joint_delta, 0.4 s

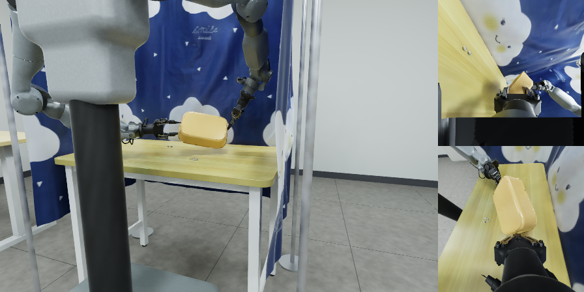R joints 30 61 -110 44 65 15 -65, 597 -205 120, -9 47 -88, 99 12 -3, 0. L joints 50 -61 5 -71 -92 22 34, 522 28 123, 61 -79 1, -18 -13 97, 53. Camera -587 -595 265, 92 34 -18, 35 -94 -1

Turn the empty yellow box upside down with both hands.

R499509475499511515505500 L532466455431347542292499
